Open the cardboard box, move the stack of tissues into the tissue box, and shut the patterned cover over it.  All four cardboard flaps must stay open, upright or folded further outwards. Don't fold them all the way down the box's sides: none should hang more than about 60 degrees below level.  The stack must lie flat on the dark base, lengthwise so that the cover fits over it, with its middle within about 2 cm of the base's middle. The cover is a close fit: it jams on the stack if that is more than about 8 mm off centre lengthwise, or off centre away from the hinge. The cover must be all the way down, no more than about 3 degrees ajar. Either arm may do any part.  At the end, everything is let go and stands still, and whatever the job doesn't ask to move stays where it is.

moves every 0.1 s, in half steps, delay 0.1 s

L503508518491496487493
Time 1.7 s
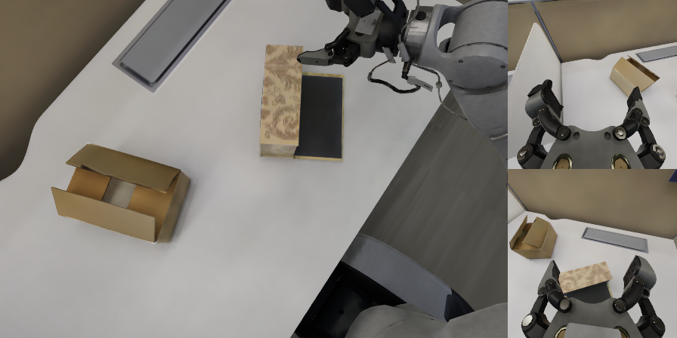C579 R519619332410530531532499595121e628636264 L422611190438527573576500565121e523640136

L508514536480492475493
L513506552476496473488
L513506552476496473491e417482488
L509506550477494475487e410474481
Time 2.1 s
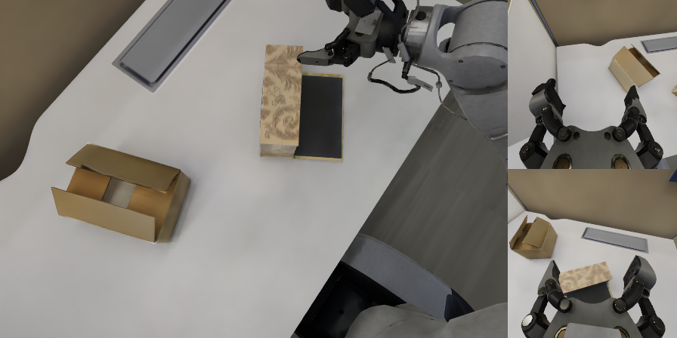C579 R519619332410530531532499595121e628636264 L423615197441548565572494570110e514638137

L509514547474494474491
L512512551475494471488
L510514545473496473492e345364390
L504518536470496475487
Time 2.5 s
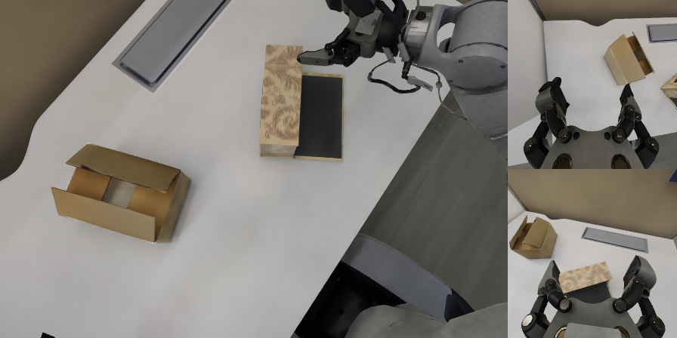C579 R519619332410530531532499595121e628636264 L425617208451569553566489575096e491625127

L501518536470494475491
L505514541471494474487e398354516
L502510538471492474492e416362538
L498508536473492475488
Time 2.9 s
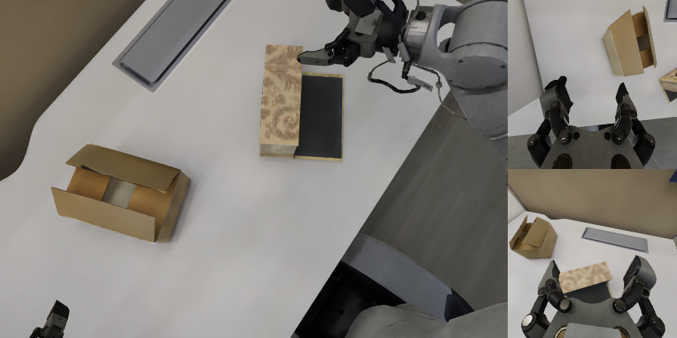C579 R519619332410530531532499595121e628636264 L428622217468589534559491580079e467595125

L499508540474492474491
L504510544475492471487
L504510544473490473491
L503510542474490474488
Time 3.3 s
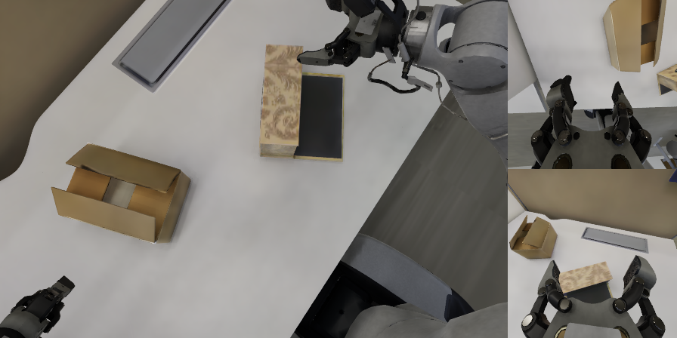C579 R519619332410530531532499595121e628636264 L429625225485597518554493584066e459577138

L503510542474492474491
L503512542474490474487
L500514542475490476491
L499520550487488495479
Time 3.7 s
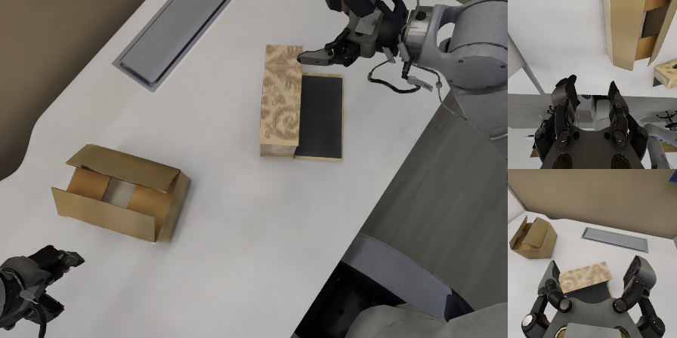C579 R519619332410530531532499595121e628636264 L432629234507600501548496587052e460563160

L495526555499486516483
L508532563506490518489e514500537
L512524541504494509500e511494526
L511524539501494512483
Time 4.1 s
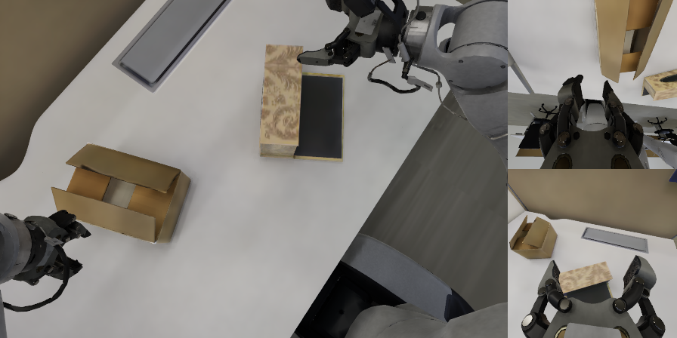C579 R519619332410530531532499595121e628636264 L433634247501600500541499591033e465561174

L505530551504490516484
L519536560506492515490
L516526543504494509500
L511520536505496506483
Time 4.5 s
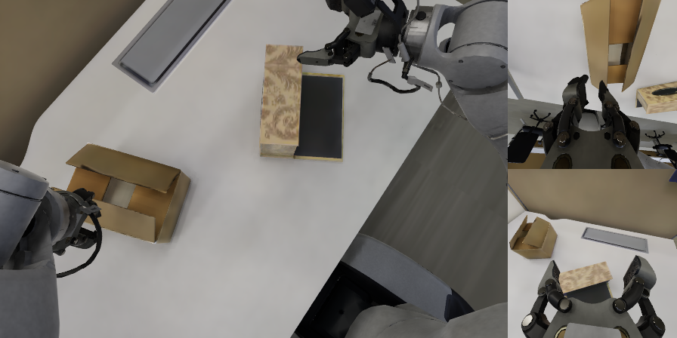C579 R519619332410530531532499595121e628636264 L433639255490599503535501594018e467563179

L506520535503494508483
L511520532503494508493
L510516527503496505500
L508512521502498503500e513500518
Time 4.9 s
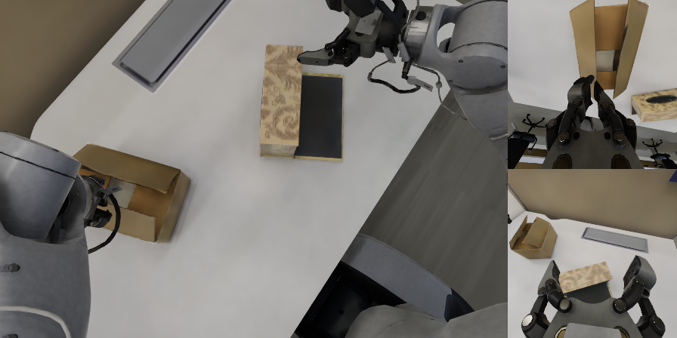C579 R519619332410530531532499595121e628636264 L434642261484599505531500595000e469566184

L506510518e512496516
L499506513499498506500
L499506513502496506500
L505510514
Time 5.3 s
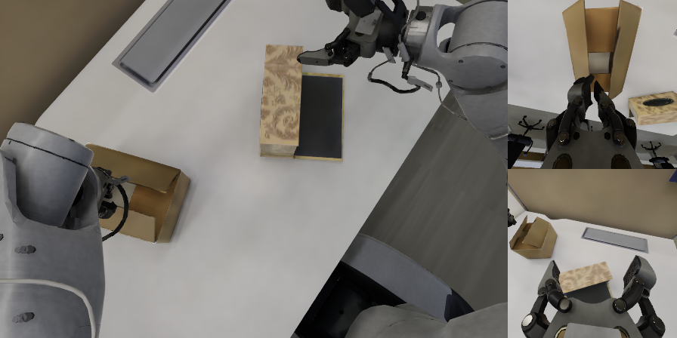C579 R519619332410530531532499595121e628636264 L435644264481598505529500596000e471567187

L508510514501498502500
L505506511
L503502505
Le501492502
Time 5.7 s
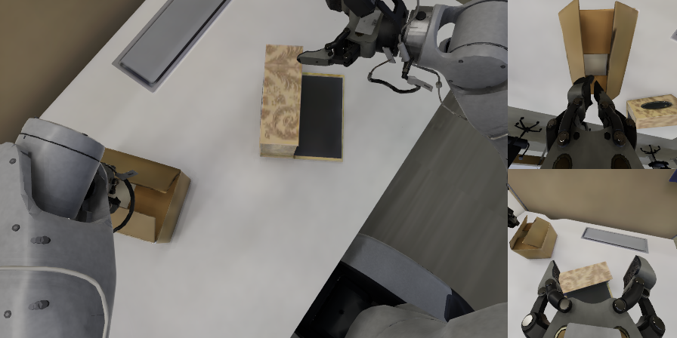C579 R519619332410530531532499595121e628636264 L436645266480598506528500596000e472568188

hold
hold
hold
hold
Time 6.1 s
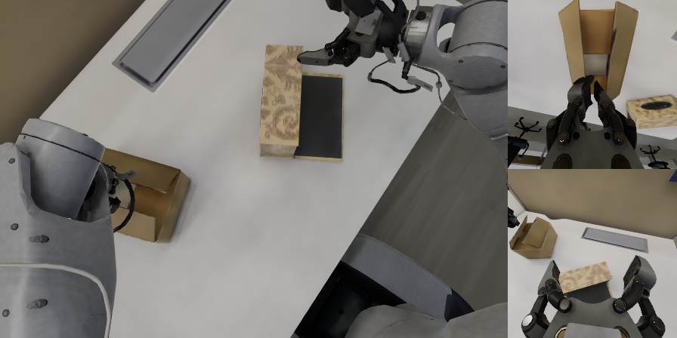C579 R519619332410530531532499595121e628636264 L435645266480598506528500596000e473568189

hold
hold
hold
hold
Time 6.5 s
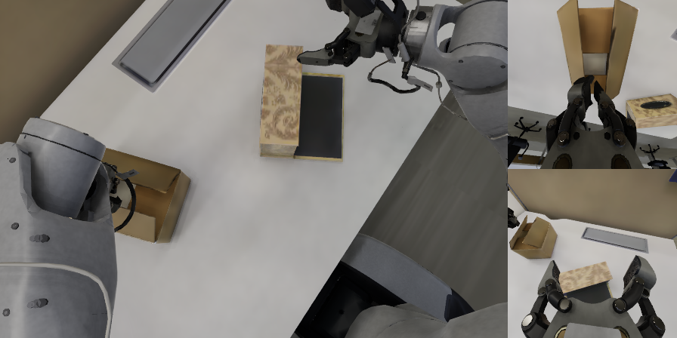C579 R519619332410530531532499595121e628636264 L436646266480598506528500596000e473568189

hold
L497524502502502506500
L495546506504502509500
L501564504503502508500
L498562504501500509500
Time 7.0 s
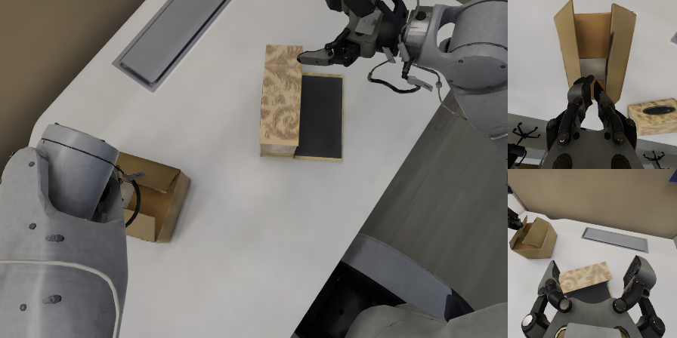C579 R519619332410530531532499595121e628636264 L435651268475596508529499596000e473571189

L501538502502500506522
L506514501502500503522
L501502502502500503539
L500502500501500504526
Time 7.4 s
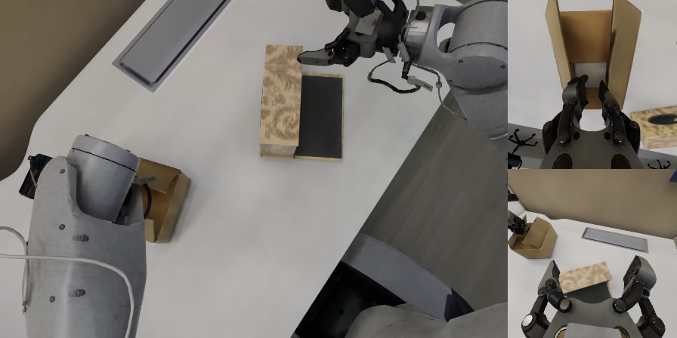C579 R519619332410530531532499595121e628636264 L434657268470595510529500596029e473575188

L503504500501500504538e500490500
L499502498501500504526
L499500498501500504537
L502500499501500504525
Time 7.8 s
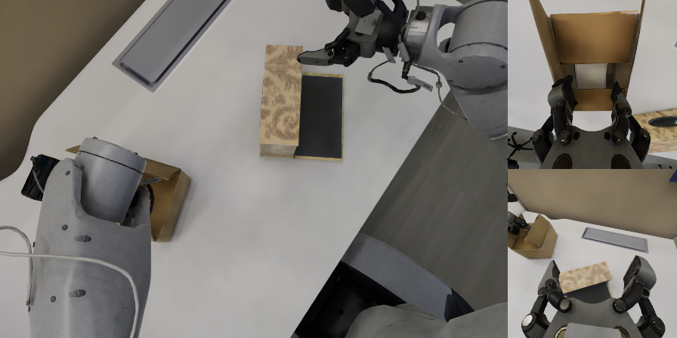C579 R519619332410530531532499595121e628636264 L435657269468594511529499596069e472574188

L499500498501500504537
L497500500501500504525
L503502510501500504525
L507502520502500506513
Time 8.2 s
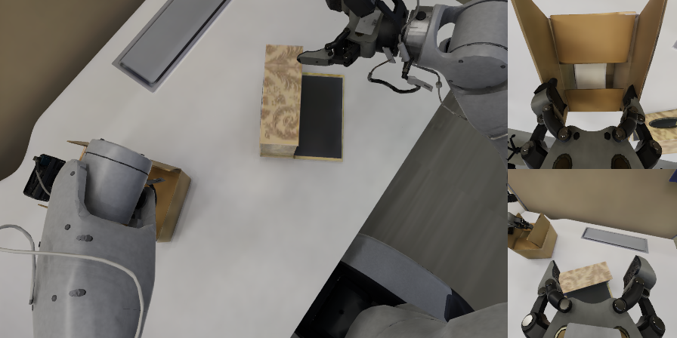C579 R519619332410530531532499595121e628636264 L435657269465593511529500596114e473573189

L513504535503500508507
L512506541503500508500
L515518546501500509500
L515528548503500510500e561528554
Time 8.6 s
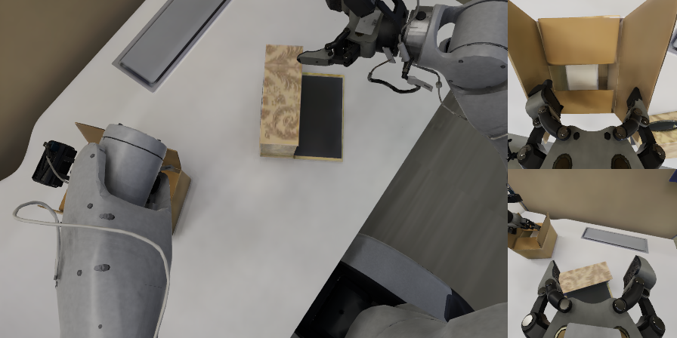C579 R519619332410530531532499595121e628636264 L437658276461591512529499596120e477574193

L505512504503500508500
L483484456501500509500
L475474444
L480484445502500506500
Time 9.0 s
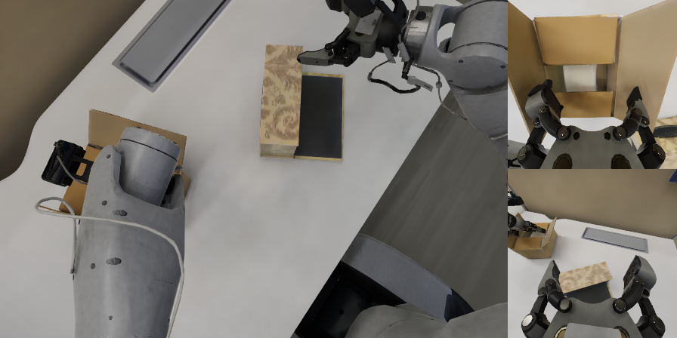C579 R519619332410530531532499595121e628636264 L437659274457589514529500596120e477574193

L485496444503500508500
L483500446500498507500
L487500458
L491506467501500504500
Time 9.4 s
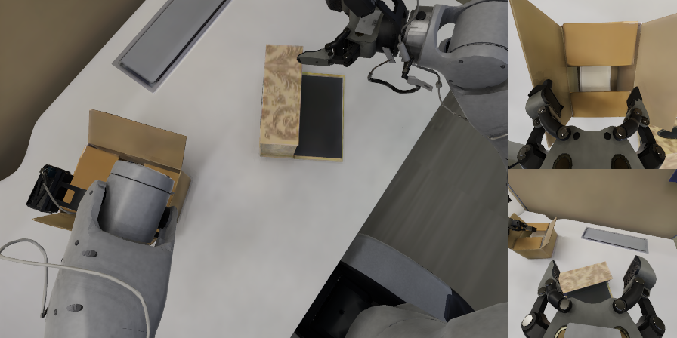C579 R519619332410530531532499595121e628636264 L434657265453587515529499596120e470568184

L490512473e493480487
L496514478502498503500e500476500
L492506479500498507500
L496508481
